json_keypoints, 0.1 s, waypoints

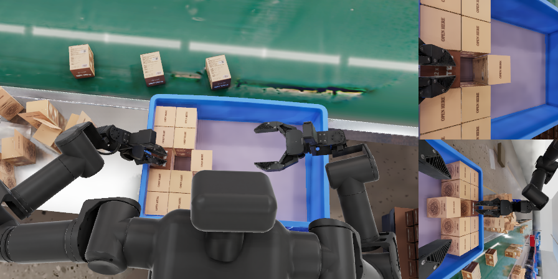R 321 -71 242, -7 94 -34, 100 8 -1, 100. L 286 207 125, 3 -59 -81, -100 -5 0, 19. Camera -33 31 1323, 32 2 -95, 11 -99 1
{"right": {"points": [330.1, -183.7, 282.8, 261.4, -75.8, 242.0, 381.2, -66.8, 241.2]}, "left": {"points": [282.9, 277.4, 221.8, 266.9, 205.7, 124.9, 305.6, 207.7, 124.8]}}

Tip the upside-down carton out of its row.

{"right": {"points": [329.7, -183.9, 282.4, 261.9, -75.5, 242.0, 381.1, -67.0, 241.5]}, "left": {"points": [284.2, 277.6, 218.1, 269.6, 205.7, 121.3, 307.1, 207.8, 121.4]}}
